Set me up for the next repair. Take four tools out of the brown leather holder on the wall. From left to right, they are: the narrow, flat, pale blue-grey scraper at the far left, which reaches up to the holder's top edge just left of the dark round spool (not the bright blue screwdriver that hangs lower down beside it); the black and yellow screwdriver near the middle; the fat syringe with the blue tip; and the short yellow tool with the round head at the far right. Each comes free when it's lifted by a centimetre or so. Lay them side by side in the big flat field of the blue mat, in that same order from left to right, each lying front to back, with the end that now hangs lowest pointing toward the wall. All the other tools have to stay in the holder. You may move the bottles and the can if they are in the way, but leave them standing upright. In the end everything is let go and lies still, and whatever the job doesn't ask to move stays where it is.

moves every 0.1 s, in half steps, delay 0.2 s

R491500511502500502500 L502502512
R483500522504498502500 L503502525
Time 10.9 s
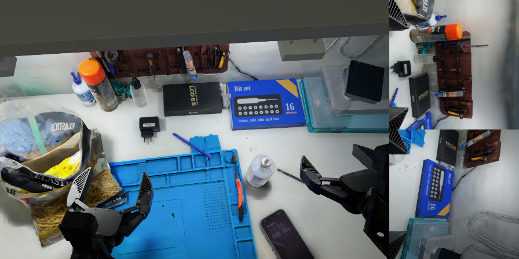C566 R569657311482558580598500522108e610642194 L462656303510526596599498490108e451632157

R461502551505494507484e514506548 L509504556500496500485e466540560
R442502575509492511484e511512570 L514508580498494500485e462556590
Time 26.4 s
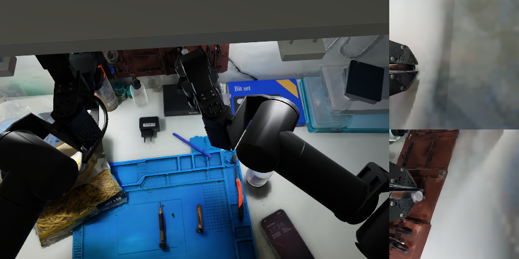C566 R495658370471537588592485536017e582635265 L441626369486511598599494515012e414629230

hold
hold
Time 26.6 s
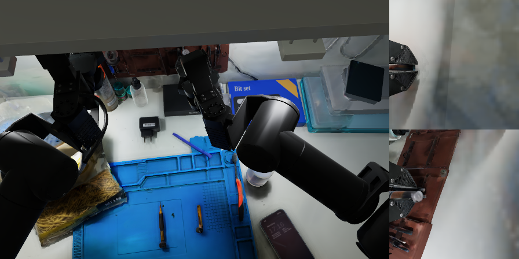C566 R495658370471537588592485536017e582635265 L441626369486511598599494515012e414629230

hold
hold
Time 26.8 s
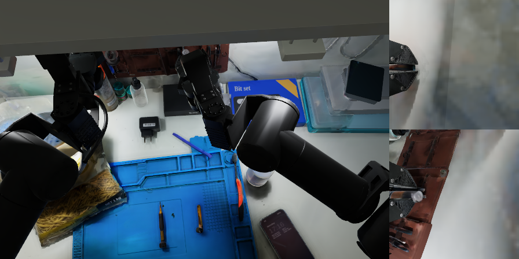C566 R495658370471537588592485536017e582635265 L441626369486511598599494515012e414629230

hold
R502496486 L507498493497504508490
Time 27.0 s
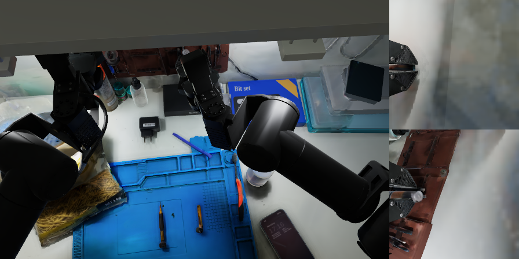C566 R496657370471537588592485536017e583635265 L441626369486512598599495515012e413629229

R504492472 L512494485496508514490
R504504452503482490490 L526482471496522530490
R508514439509466481490 L538478456493534541490
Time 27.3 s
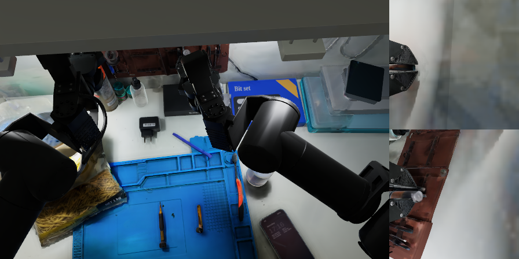C566 R496657368472537588592485536017e585635264 L442626368488512598599499513012e411627229

R519532434518450470490 L542484441491540553490
R515540429525438465490 L547492431492544561490
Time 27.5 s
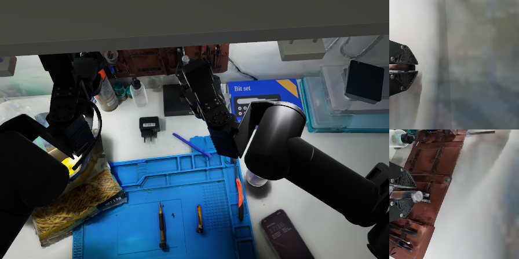C566 R496658362463536586586478546017e592634264 L446624364498514599599514500012e406621226

R519546428529438459490 L544520425492546565490
R515544427529438459490 L538542422490546565490
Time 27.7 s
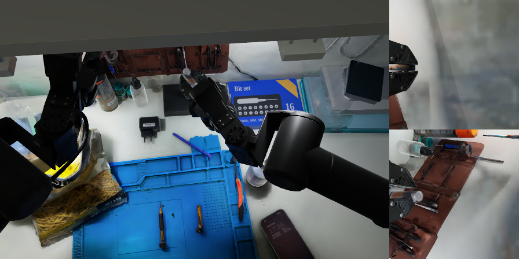C566 R497661355449534579570464561017e603630263 L451623357510518598592535484012e399611222

R512544425532440456490 L533566416486544565490
R513540427534444454490 L532576411488544563490
